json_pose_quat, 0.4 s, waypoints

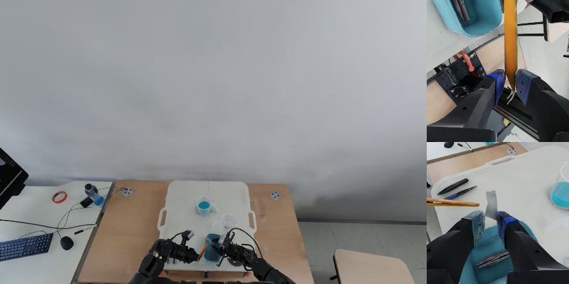R 272 -9 160, 45 83 -34, 88 -47 0, 11. L 196 55 173, 0 -73 -69, -36 -64 68, 11. Camera -88 14 1238, 70 -1 -72, 1 -100 3
{"right": {"position": [0.272, -0.009, 0.160], "rotation": [0.293, -0.702, -0.422, -0.493], "gripper": 0.011}, "left": {"position": [0.196, 0.055, 0.173], "rotation": [0.388, 0.904, -0.166, 0.073], "gripper": 0.011}}

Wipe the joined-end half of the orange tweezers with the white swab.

{"right": {"position": [0.236, -0.005, 0.174], "rotation": [0.299, -0.700, -0.422, -0.493], "gripper": 0.000}, "left": {"position": [0.197, 0.059, 0.171], "rotation": [0.376, 0.910, -0.159, 0.075], "gripper": 0.000}}
